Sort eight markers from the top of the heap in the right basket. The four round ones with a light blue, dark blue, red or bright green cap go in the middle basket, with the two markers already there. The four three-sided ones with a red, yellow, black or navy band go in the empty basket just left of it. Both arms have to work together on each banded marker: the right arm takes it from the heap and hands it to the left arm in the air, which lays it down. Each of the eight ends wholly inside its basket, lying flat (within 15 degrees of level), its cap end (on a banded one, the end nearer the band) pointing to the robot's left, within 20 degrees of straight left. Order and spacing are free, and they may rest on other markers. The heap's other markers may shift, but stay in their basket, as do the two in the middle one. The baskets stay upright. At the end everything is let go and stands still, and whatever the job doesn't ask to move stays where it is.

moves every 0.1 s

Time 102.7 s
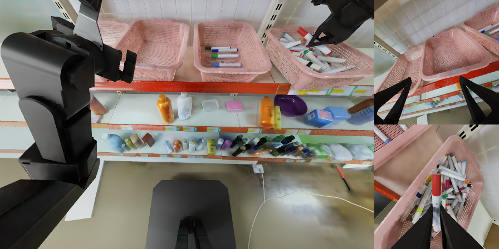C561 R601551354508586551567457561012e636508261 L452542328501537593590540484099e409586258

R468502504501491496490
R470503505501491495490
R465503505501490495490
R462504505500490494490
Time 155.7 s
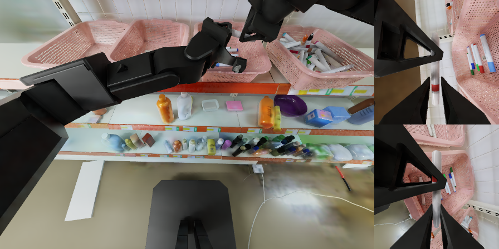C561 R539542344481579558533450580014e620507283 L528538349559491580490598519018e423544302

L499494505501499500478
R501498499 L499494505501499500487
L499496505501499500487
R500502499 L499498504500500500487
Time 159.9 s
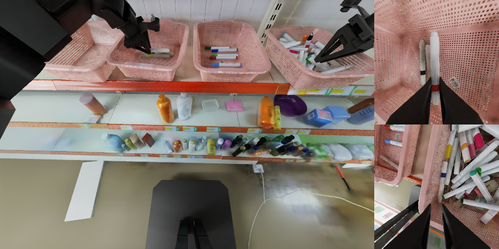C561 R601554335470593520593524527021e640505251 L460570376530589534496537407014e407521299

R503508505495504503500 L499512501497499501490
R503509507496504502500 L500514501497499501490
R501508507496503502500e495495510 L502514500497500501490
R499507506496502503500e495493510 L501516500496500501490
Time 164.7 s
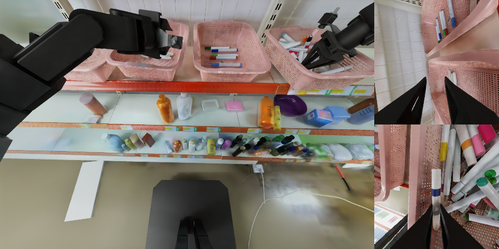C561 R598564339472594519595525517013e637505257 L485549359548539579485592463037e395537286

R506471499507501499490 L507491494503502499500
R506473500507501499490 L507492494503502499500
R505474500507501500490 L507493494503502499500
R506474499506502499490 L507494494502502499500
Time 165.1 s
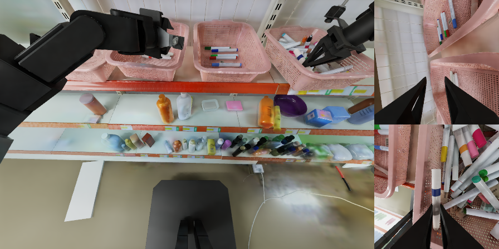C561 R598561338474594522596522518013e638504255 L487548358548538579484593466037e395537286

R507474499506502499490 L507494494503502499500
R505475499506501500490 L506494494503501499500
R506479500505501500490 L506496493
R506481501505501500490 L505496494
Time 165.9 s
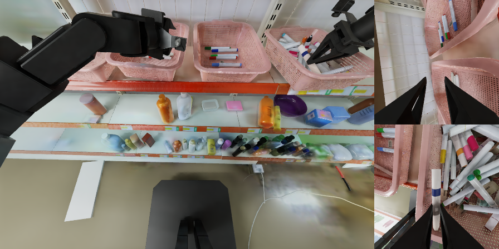C561 R599557338475594525596521518013e639503253 L488547357549535580484593468037e395538287

R505486502503502501490 L501497499
R502492502 L500497500
R501496501 L500498500
R501497500
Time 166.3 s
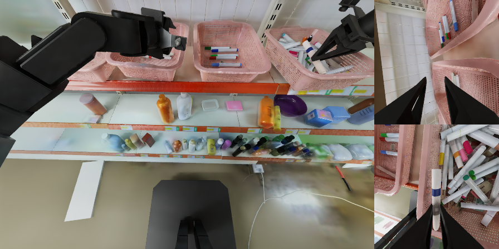C561 R600555338475593526596521518013e639503252 L488546357549535580485594468037e395538287

R500498500
R500498500
R500500500
hold
R495492489502495496490 L505498497502501499500
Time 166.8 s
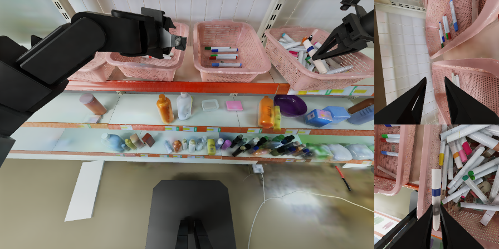C561 R600554337476593527596519518013e640503251 L489546357550534580485594469037e395538287

R489484478503491492490 L510497495505502499500
R490486482503493494490 L509499495504502500500
R484488484504491494490 L511500493504502500500
R480488481504488490490 L513498493506502500500
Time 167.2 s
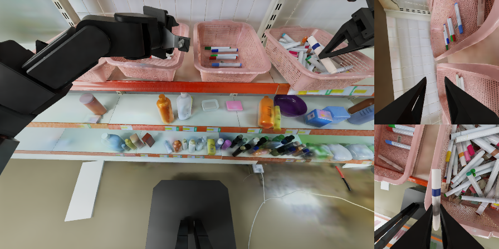C561 R596548330483594529595508530013e641501247 L492543355551527582486596477037e396539287

R482488484503490493490 L512501492503502500500
R478489489504489494490 L513501492504502501500
R475490490505487491490 L513500492507502501500
R463487492507484490490 L518501489506504500500
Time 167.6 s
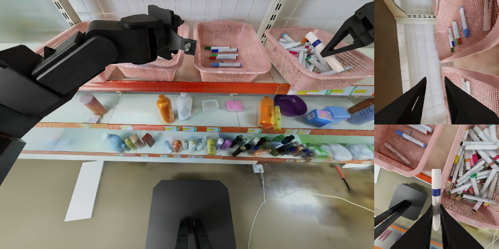C561 R589543326489594533590496543013e640499247 L496541353553519583487598486037e398541288

R457489497507482490490 L519503488506504501500
R454493503506482490490e485482529 L518501490507503501500
R456495507506484491490e482481531 L518502490506503500500
R471499505503489492490 L512504492503502501500
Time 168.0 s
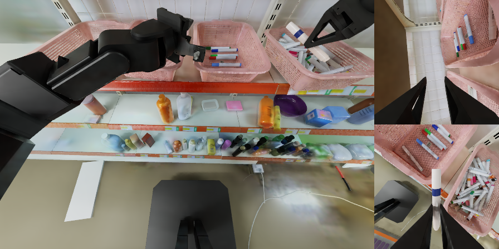C561 R574539327492591541578480559013e636494255 L502539350556510583487599497037e401544290

R471505506502489493490 L511504493503502501500
R468504511504488493490 L511500493505502501500
R465504510503488494490 L513503492503503501500
R466506512503489493490 L513503492504503501500
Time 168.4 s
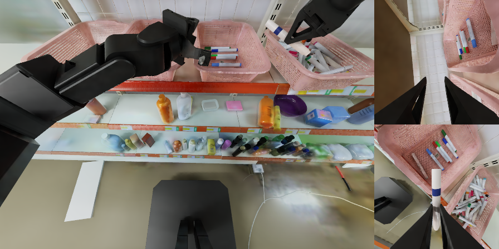C561 R563538331493589546567470568013e630491265 L505538348557504582487599504037e403545291

R468507514503489493490e475486529 L512502493505502501500
R466508514502489493490e473486530 L513504492504502501500
R468504516504490493490 L514502492504503500500
R468503517504490494490 L513502493504502500500
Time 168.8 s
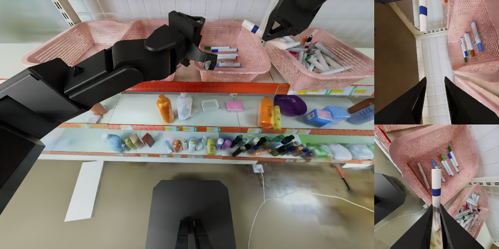C561 R550538336493586551553460575013e622487274 L510536346559497581488599512037e406547292

R471506515503491494490 L511503494504502501500
R481507511501495496490 L509505494
R486508509500496496490 L507505496501501501500
R486509509501496496490 L507503496502501501500
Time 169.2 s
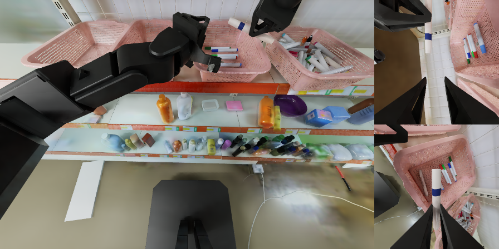C561 R543537340492584554544454577013e616485280 L512536345560494580489598516037e407547293

R483509509501495496490 L508504495502502501500
R485510506500495496490 L506504496
R490509507500497497490 L505505497501501501500
R492509506500498497490 L505504497
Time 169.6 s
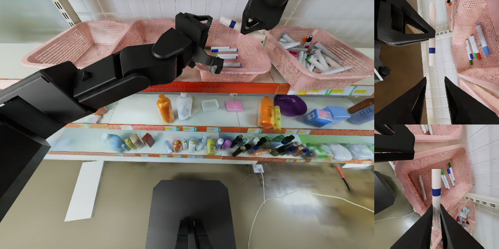C561 R538537343492582556538451578013e612484283 L514535344560491579489598519037e408548293

R492509505499498497490 L505505497
R491510504499498497490 L505505497501501501500
R491509505500498498490 L505504497
R492510504499498498490 L504506497
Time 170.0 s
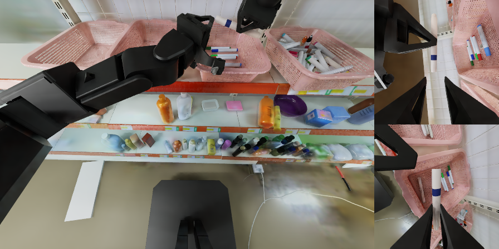C561 R535537344491582557535449578013e610483284 L514535343561490579490597521037e409548293

R496510503e491497506 L504505498
R497510502e493498505 L503505498
R498508501 L502505498
R497504501 L502505499
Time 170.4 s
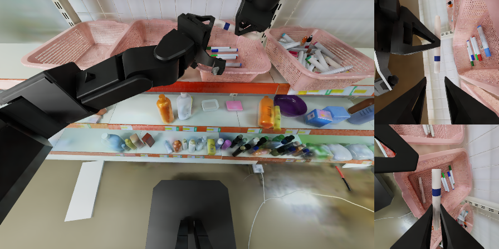C561 R535539344492582556534449579013e609483285 L515535343561490579490597521037e409548293

R497504501 L502505499
R497504501 L501503499
R498504500 L501502500
R499503500
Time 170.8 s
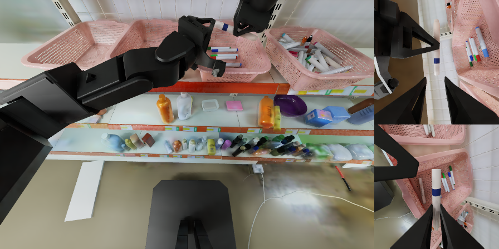C561 R534539344492583556534450579013e608483286 L515536343561490579489597520037e410548294

R500502500
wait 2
L506501507
L513501513
L515501519
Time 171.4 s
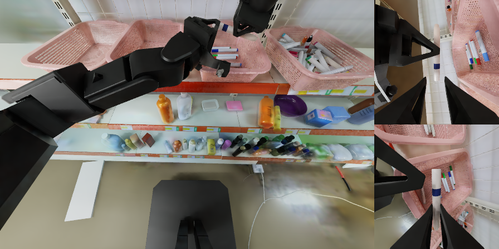C561 R534539344492583556534450579013e608483286 L519537344562491578490597520037e413549295

L512500523501497500500
L507497523502497501500
L507495520
L501493515
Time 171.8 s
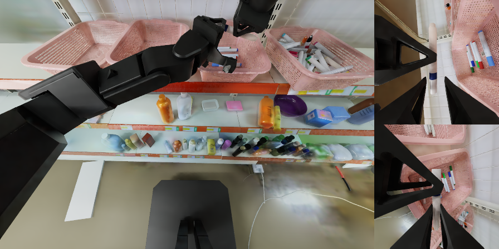C561 R534539344492583556534450579013e608483286 L524538348562491578489597520037e418550298

L499494510
L498494506501498500463
L498494506501498500463
L498494506501499500478
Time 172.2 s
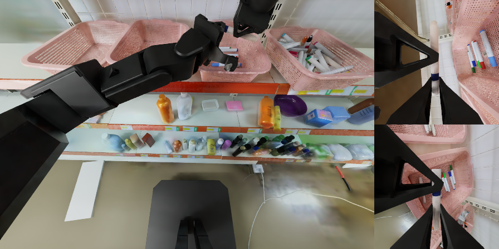C561 R535540344493583555534450580013e608483286 L524537349561491578489597520014e419549298

L497495506501499500487
L496496506501499500487
L496497505501499500487
R499500499500499500519 L496497505
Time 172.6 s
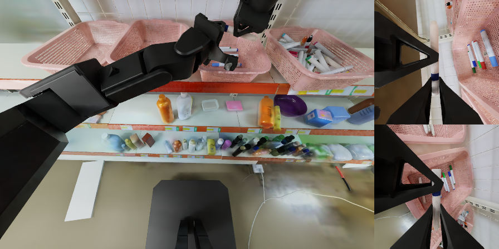C561 R535540345493583556534450579014e608483286 L524537350562491578489597520014e419549298

R500500499500499500519 L497497504
R500500500500500500516 L498498502
hold
L500501498
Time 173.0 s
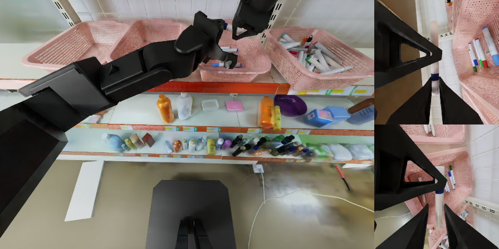C561 R535540345493583556534450580031e608482286 L524537351561490579489597521014e419548299

L500501498
L500501498
R501489493
R502478485
R506476485503500501491 L485505502493498501490
R511479489505502503491 L470508506487497501490
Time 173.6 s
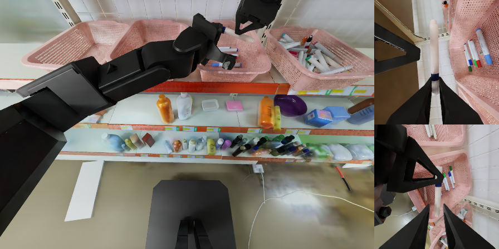C561 R535535340492583556535450579024e609480283 L521539352560498580487598513014e417548298

R513492495502503502495 L474498505494497500490
R513496496502503502500 L474497504494497500490
R515496497503504503500 L474501501489499500490
R517496497503504503500 L470497504491497500490
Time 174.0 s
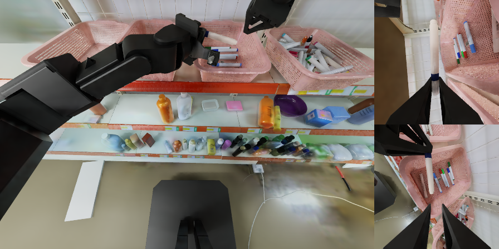C561 R540534339493582557540450577022e614481280 L510543354557511582485599497014e409546294

R518498498503505503500 L466496508491496500490
R517500498504504503500 L469498505488498499490
R516502497503504503500 L469496506491497500490
R518503497502505503500e512503488 L467496508491496500490e483493489
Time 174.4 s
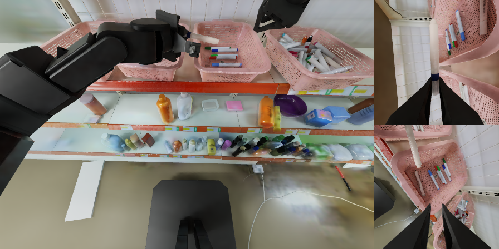C561 R545533339492579561548449572022e619483276 L498545355554525580485597480014e400542289

R517505497502504502500e512504489 L467500508488497500490e484492489
R518506497501504501500 L467500510490496500490
R519504497502505503500 L463503514489494501490
R520506497502506503500 L464502512486495500490
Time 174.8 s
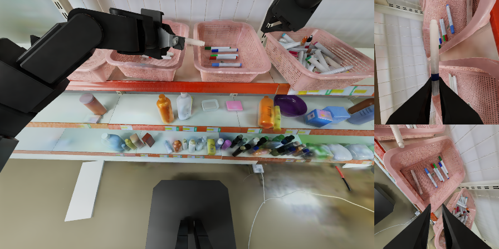C561 R550533338493576565554448567022e622485272 L487548356552541575484591461014e395539286

R517508496501504502500 L469499513491495500490
R518510497501504502500 L466501515490494501490
R521512496501506503500 L466507512484495500490
R518512496500505502500 L473500514491494500490
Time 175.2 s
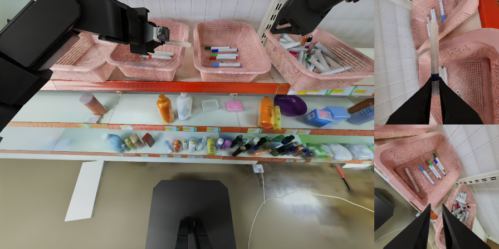C561 R557534338494573568560448561022e627487268 L476552359547555569485582445014e392534284

R518511495500504502500 L472502515491493501490
R519510496501505503500 L474510510485496501490
R526512495501508504500 L469512516483494501490
R526514495501507504500 L469514517482492501490
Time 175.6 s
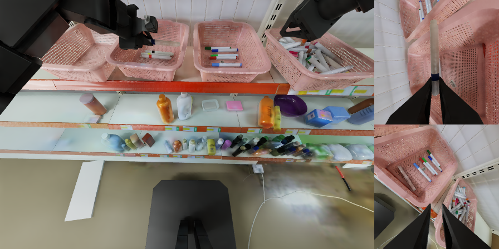C561 R563535337496571571567450554022e631490263 L466555362543569558487568428014e392530285

R523514494501506503500 L475519516481493501490
R525513495501507503500 L481520515481494501490
R524512495501507504500e513517484 L491521515481494501490
R525512495501507504500e513517483 L495522515481495501490
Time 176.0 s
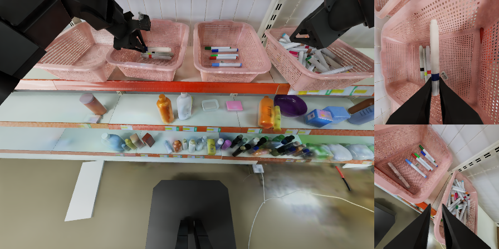C561 R572539336498569573574452547022e635494258 L458564366537584540491546412014e396526289

R522510495501506504500 L497522514483495501490
R518504496502505503500 L497518513486495501490
R514504496502504503500 L499515510488496500490
R509504497501503501500 L501507508493497499490
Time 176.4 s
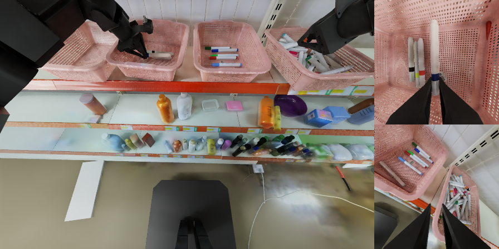C561 R578540335500567575579454541022e638497253 L456571369534591525496528404014e403523296

R509504497501503501500 L502506506497499500490
R508504498 L504506503
R510506496500502501500 L506507503498500500490
R510505497501503501500 L507508501
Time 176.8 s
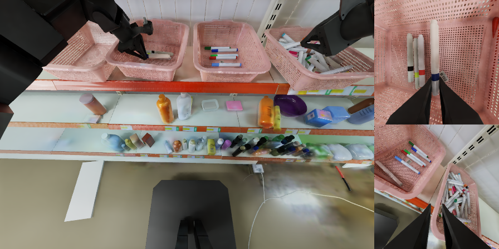C561 R580540335501566576581455538022e639498251 L455573370534591524497527404014e405523297

R509505497501502501500 L506510501497500500490
R508505497500502501500 L505511501497500500490e508496506
R509505497500503501500 L506510501e508495506
R506505497 L504505501499501502514
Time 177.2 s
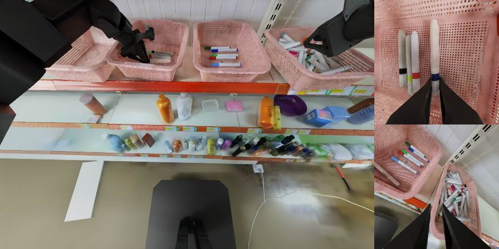C561 R582541335502565576582455536022e639499250 L455578370534592521497523403014e406523298

R504505497 L505496503500501500509
R503504497 L506496503500501500507
R503504497 L506498502
R503504497 L506499502
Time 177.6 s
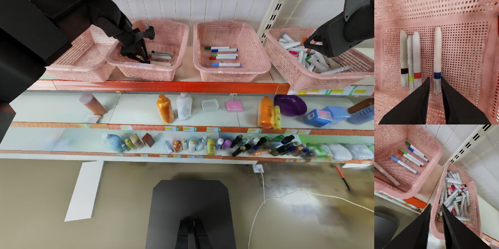C561 R582541335502565576582456535022e639499250 L456577370534592521497523403022e407522298

R503504498 L505498501
R502503498 L502498501
hold
hold
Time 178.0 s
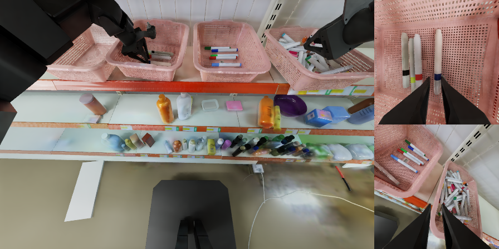C561 R583542334502565576582456535022e640500249 L457577371533592521496523403022e407522298

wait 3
L501484495504499500500
L501467491509499501500
L503462483516501504500
L505464482520500504500
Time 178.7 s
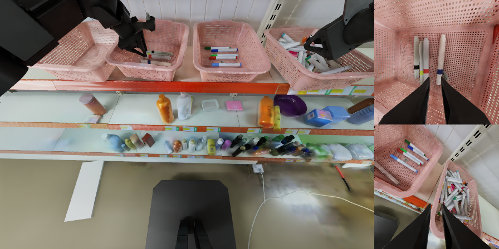C561 R583542334502565576582456535022e640500249 L457566369528589536501537407022e400521294

L513471474520503503500
L515476472519502503500
L511483468518502503500
L508482467519502503500
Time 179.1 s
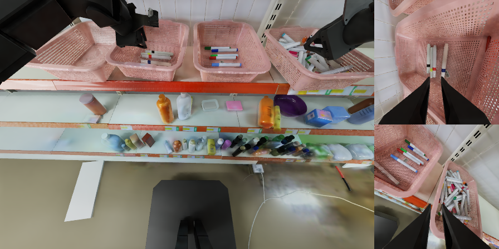C561 R583542334502565576582456535022e640500249 L461556363524578557500559419022e392522287

L504481464519502502500
L502482461519502501500
L500489466514502501500
L500495473509503501500
